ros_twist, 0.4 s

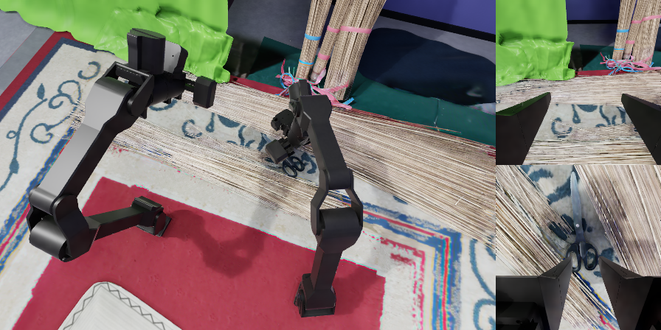R 380 -43 99, 6 3 -100, 85 -52 3, 33. L 353 253 303, 78 0 -62, 2 -100 2, 86. Camera 28 -47 795, 32 14 -93, 41 -91 0

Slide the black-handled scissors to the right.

right_twist: {linear: {x: 0.000, y: 0.029, z: -0.091}, angular: {x: -0.11, y: 0.20, z: 0.26}}
right_gripper: {position: 0.027}
left_twist: {linear: {x: 0.000, y: 0.000, z: 0.000}, angular: {x: 0.00, y: 0.00, z: 0.00}}
left_gripper: {position: 0.086}
